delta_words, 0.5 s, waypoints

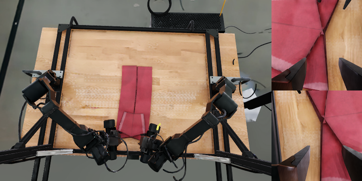R 35 889 -40, -63 76 20, 29 -1 96, 39. L -77 883 -28, 63 77 8, 8 4 -100, 39. Camera 913, 1 97 25, 100 -1 0

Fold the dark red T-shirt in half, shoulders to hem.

R left 2 down 8 tipaway 0 open 1 L right 1 down 9 away 1 cw 1 open 1
